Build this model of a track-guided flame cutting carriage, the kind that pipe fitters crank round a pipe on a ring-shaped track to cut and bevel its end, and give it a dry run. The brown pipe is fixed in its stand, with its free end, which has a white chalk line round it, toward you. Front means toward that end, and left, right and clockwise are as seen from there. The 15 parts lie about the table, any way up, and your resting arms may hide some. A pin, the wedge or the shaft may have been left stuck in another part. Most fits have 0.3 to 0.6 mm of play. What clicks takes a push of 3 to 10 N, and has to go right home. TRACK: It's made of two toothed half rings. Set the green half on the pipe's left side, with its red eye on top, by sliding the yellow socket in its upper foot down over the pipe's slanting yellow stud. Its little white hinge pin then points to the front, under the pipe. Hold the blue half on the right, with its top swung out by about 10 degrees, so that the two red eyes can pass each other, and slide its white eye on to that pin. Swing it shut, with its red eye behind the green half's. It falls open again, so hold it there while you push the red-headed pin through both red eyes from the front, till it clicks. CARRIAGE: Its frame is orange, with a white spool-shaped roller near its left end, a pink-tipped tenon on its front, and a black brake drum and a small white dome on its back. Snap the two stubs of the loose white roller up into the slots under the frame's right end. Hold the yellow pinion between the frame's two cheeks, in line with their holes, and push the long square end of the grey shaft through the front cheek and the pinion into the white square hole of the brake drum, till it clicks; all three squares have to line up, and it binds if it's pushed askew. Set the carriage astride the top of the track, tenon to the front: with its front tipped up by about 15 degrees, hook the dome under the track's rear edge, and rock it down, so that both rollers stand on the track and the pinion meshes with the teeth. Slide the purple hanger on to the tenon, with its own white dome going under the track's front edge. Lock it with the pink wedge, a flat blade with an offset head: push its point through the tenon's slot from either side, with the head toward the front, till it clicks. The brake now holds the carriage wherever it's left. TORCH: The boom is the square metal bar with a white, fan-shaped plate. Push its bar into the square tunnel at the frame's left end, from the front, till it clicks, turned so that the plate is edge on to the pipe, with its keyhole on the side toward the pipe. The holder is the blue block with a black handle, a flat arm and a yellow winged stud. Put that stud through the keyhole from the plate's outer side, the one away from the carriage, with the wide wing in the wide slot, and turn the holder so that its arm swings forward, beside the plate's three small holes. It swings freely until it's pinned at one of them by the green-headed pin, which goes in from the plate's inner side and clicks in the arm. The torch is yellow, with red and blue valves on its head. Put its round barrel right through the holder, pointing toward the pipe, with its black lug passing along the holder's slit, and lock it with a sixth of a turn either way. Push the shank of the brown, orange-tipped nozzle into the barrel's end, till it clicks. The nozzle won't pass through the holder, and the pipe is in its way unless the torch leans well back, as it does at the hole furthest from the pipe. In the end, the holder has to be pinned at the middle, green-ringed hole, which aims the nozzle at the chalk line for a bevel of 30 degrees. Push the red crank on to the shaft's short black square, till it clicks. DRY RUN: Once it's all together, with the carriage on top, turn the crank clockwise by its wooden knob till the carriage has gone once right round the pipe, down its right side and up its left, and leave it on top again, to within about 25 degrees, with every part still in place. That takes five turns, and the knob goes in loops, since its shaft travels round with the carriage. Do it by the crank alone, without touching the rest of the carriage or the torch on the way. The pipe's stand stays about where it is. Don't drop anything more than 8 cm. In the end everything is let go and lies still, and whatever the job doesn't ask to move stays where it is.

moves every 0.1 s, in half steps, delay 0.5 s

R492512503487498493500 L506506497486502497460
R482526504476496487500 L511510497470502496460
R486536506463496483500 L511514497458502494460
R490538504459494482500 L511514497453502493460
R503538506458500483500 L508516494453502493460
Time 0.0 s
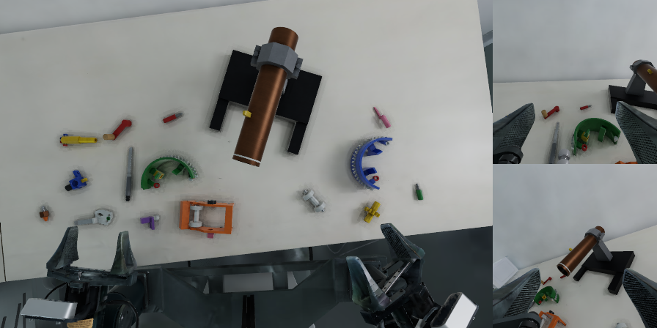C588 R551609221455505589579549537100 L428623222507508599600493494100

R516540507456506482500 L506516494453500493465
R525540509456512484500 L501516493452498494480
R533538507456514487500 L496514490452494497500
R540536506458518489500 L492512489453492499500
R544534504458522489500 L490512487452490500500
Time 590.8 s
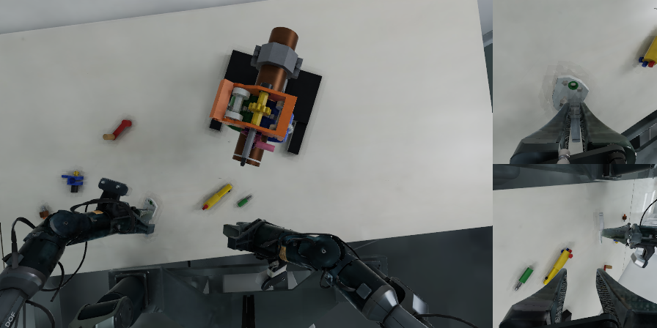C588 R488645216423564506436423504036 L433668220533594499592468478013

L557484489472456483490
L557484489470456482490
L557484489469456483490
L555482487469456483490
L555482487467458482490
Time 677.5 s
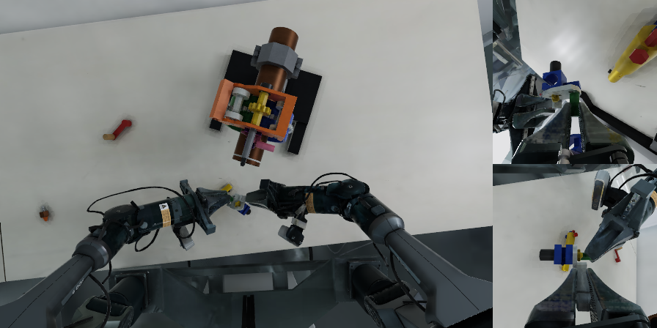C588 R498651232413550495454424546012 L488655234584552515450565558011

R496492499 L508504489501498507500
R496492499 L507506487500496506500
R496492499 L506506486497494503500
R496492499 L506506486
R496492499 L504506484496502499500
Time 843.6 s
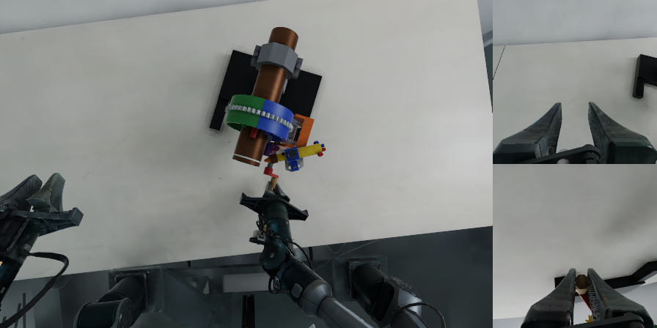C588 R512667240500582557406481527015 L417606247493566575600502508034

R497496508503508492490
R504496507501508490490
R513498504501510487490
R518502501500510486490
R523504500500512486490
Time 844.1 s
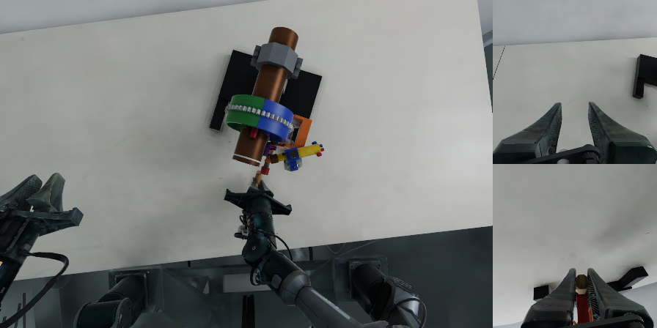C588 R502669242496582557406478525015 L417606247493566575600502508034

R525506500500512486490
R530506499499512484490
R531508497497512486490
R533510496497512486490
R533510496497512486490
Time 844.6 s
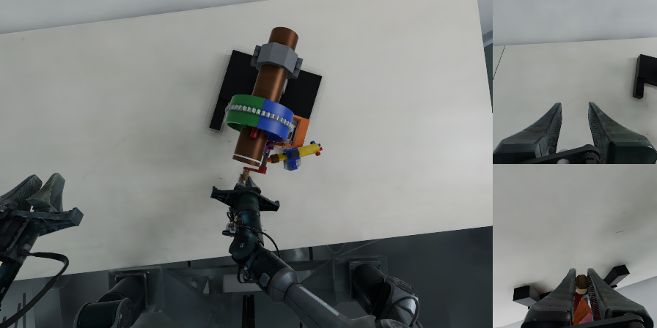C588 R495667244493581558406475523015 L417606247493566575600502508034

R533510496496512484490
R533512496496512484490
R534512494496512484490
R534514494496512484490
R533514493496512484490
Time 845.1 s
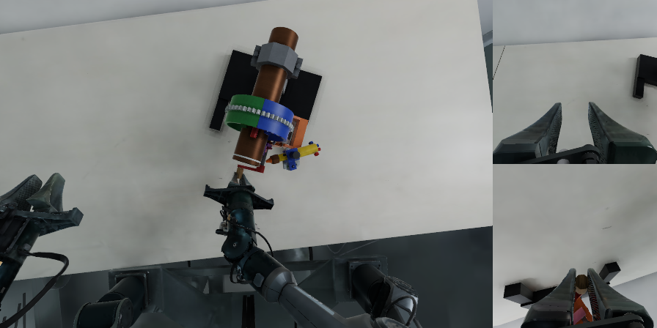C588 R491664246492580559406474522015 L417606247493566575600502508034

R531514494496510484490
R530514493496510484490
R530514493494510486490
R530512493494508486490
R528512492494508486490
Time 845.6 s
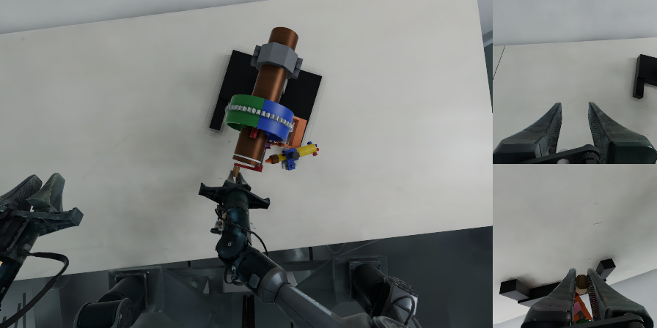C588 R489662247493580560406474524015 L417606247493566575600502508034

R528510492494508486490
R527510493494508486490
R527510493494506486490
R525510492494506486490
R525510492496506487490
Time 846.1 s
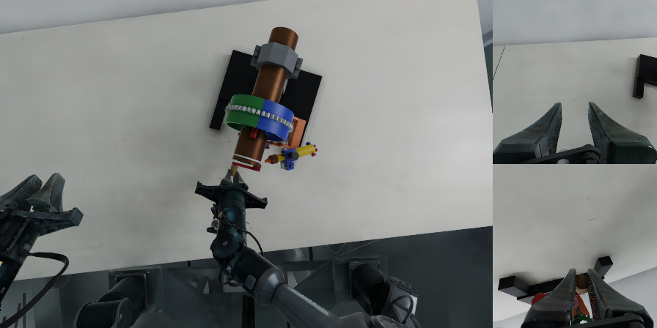C588 R488660248494580560406475525015 L417606247493566575600502508034

R524508493496506487490
R524506493494506489490
R523506492494504489490
R523504492494504489490
R523504492496504490490
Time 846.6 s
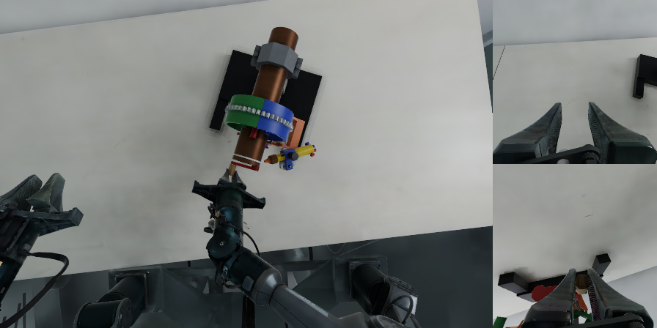C588 R487658248496580560406476526015 L417606247493566575600502508034

R523506492496504490490
R523508492496504490490
R523508492496504490490
R523508492496504490490
R523510492496504490490
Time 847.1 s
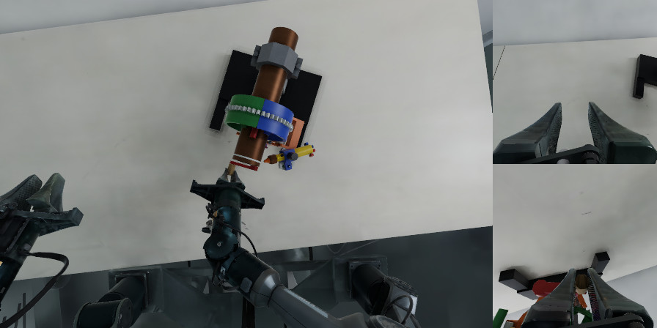C588 R486657248497580559406477526015 L417606247493566575600502508034

R521508493496504493490
R520508494497506494490
R517508494497506497490
R516508496497506497490
R514508494497506497490
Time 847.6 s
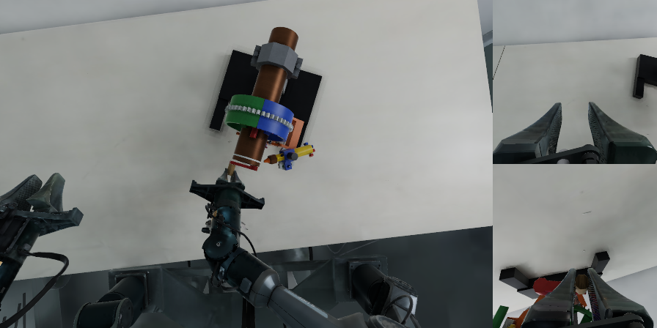C588 R487656248498581559406478526015 L417606247493566575600502508034

R513508496
R511506497
R511506497
R510506499
R508506497
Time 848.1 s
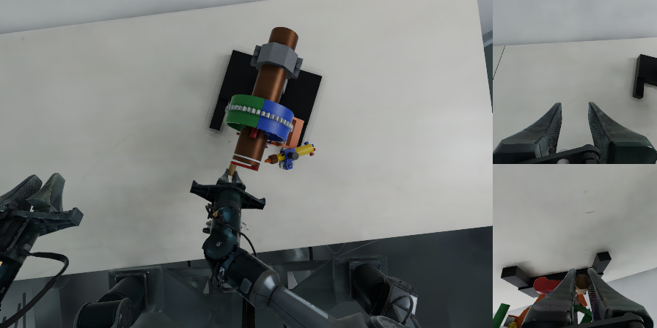C588 R487656248499581559405480526015 L417606247493566575600502508034

R507506499
R504504499
hold
hold
hold
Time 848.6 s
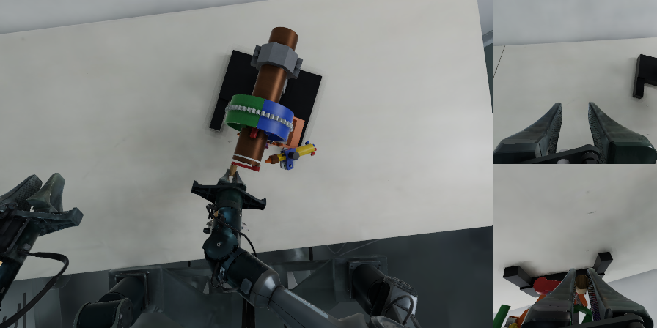C588 R488656248500581558405481526015 L417606247493566575600502508034

hold
R500498500
R500494500
R499490501
R499486501
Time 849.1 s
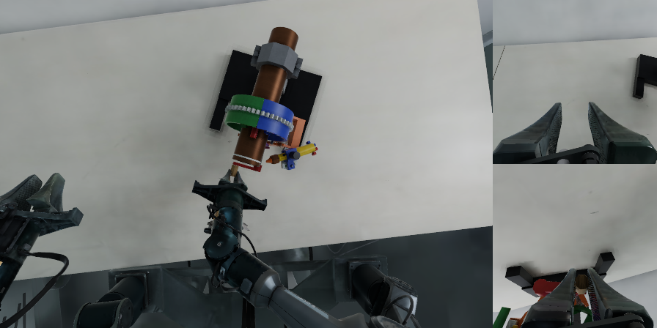C588 R488657248500581558406481527015 L417606247493566575600502508034

R496482501
R496478504
R496476504
R496474504
R496474504
R497474503
R497474503
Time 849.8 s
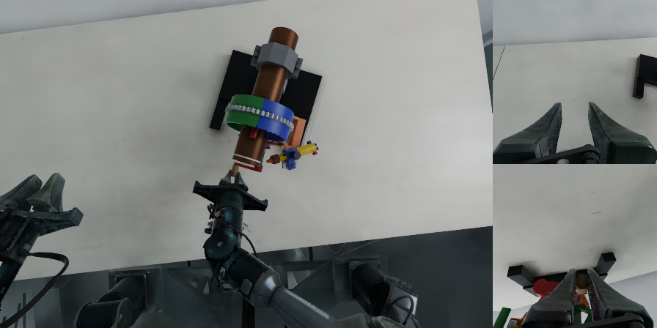C588 R489656247501582558405483527015 L417606247493566575600502508034

R497474503
R497474503
R500474503
R500476503
R500478503
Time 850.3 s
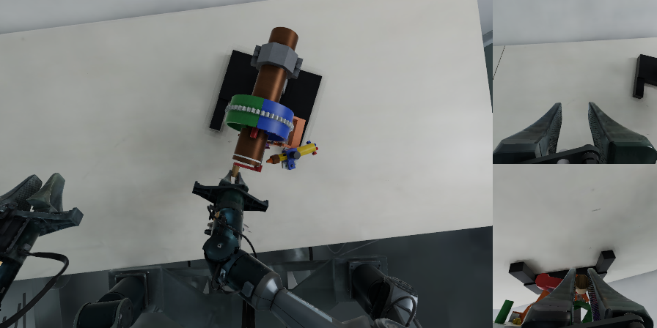C588 R489654247502582558405483527015 L417606247493566575600502508034

R501478501
R501480501
R503482503
R501482501
R503484500
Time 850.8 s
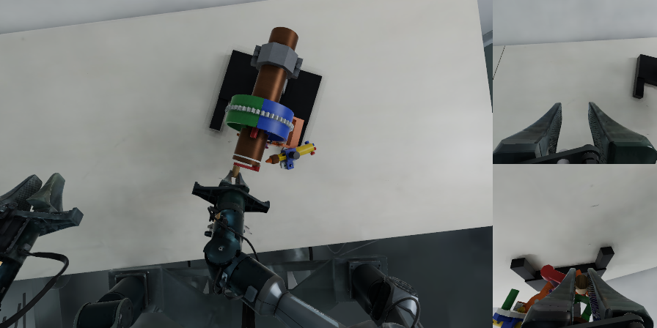C588 R490652247501582558405483527015 L417606247493566575600502508034

R504486501
R506488500
R506490500
R506490500
R506490500
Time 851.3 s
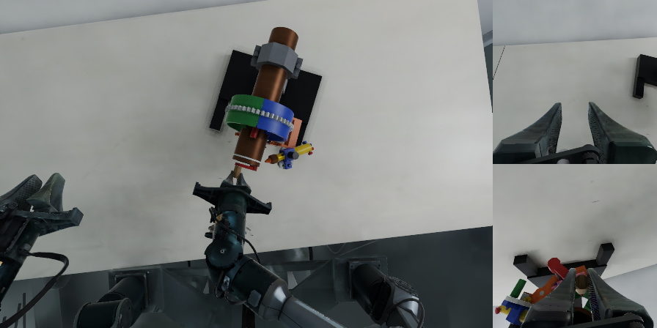C588 R491649247502581558406482528015 L417606247493566575600502508034

R503490500
R503490500
R506490500
R506492500
R504492499
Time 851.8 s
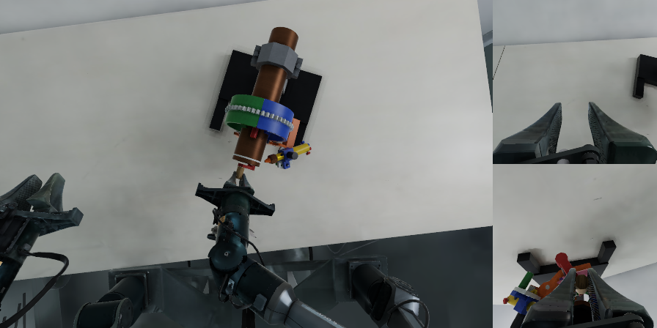C588 R492648246502581558406482528015 L417606247493566575600502508034

R503492500
R500494500
R497494503
R494494503
R494494503
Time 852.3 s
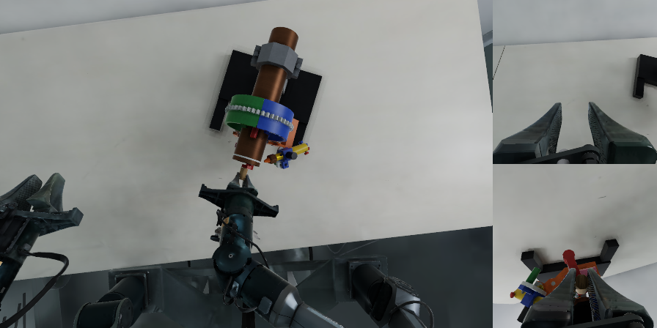C588 R494647246502582558406482529015 L417606247493566575600502508034

R494494503
R494494503
R494494503
R494494503
R494496503
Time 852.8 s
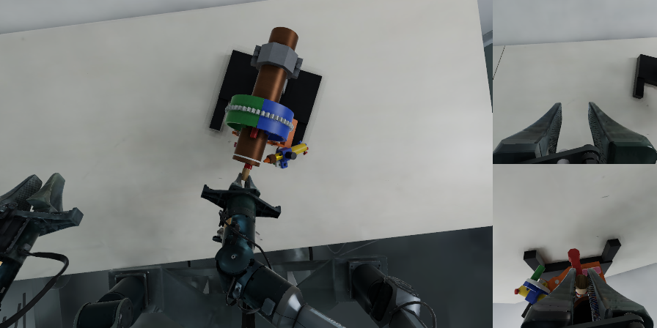C588 R495647245502582558406483529015 L417606247493566575600502508034

R494496503
R496496501
R496496501
R496496501
R496496501
R496498501
R496498501
R497496500
R497498500
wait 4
R503498500
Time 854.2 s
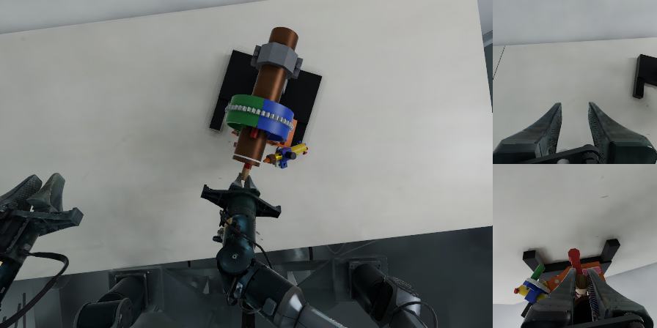C588 R495647246502582558406482528015 L417606247493566575600502508034

R504498499
R508500497
R514502497
R518504496
R523506494
R525510494
R527514493
R527518493
R530524493
R531530492499504496490
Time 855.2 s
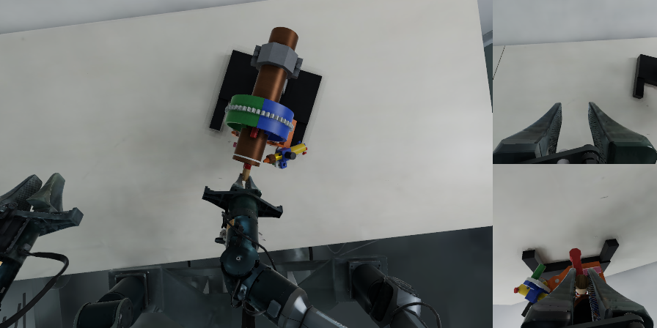C588 R496647245500581558405481526015 L417606247493566575600502508034

R531536492497504494490
R531542492497506494490
R531548492496506493490
R528554492494506492490
R524558493494504492490
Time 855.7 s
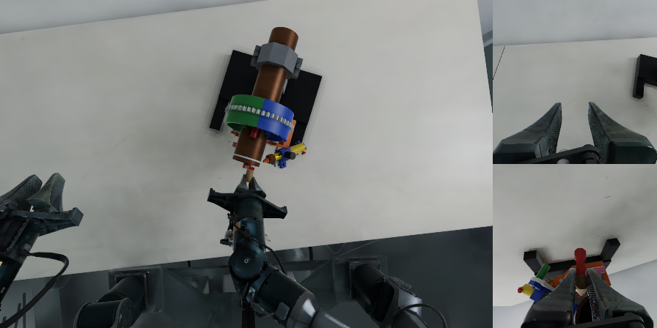C588 R498647245497581559406478525015 L417606247493566575600502508034

R518562493494504492490
R516566493494504492490
R511568494493504490490
R504566496493502493490
R496562499494502494490
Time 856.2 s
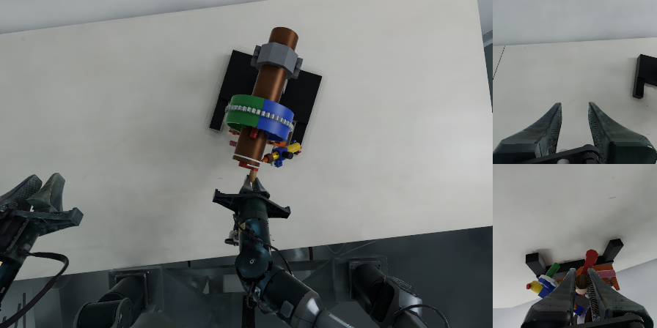C588 R500650244496580560406477525015 L417606247493566575600502508034

R489558500
R484554501
R477550503
R472546503
R469542506
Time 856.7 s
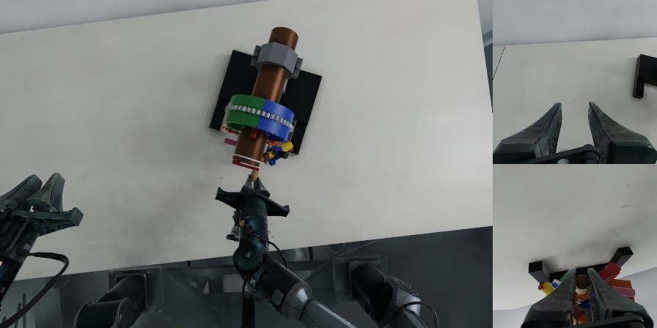C588 R500657244500580560406480527015 L417606247493566575600502508034

R465538507
R460534508
R458530508
R458526508
R456520510497500503490
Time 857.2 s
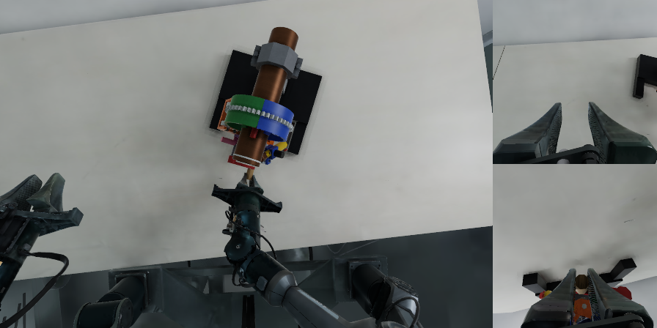C588 R497664245502581559405482527015 L417606247493566575600502508034

R456516510
R453510510500498503490
R453506510
R452500511501498504490
R450496513501498507490
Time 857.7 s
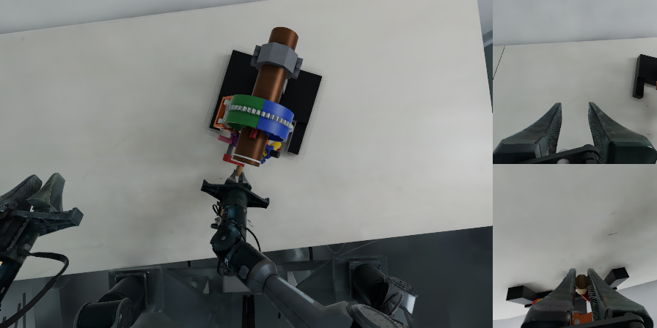C588 R490668248501581559406481528015 L417606247493566575600502508034

R450490513501496510490
R452486511503496511490
R452480511504496513490
R450474513506496514490
R450466513506496517490
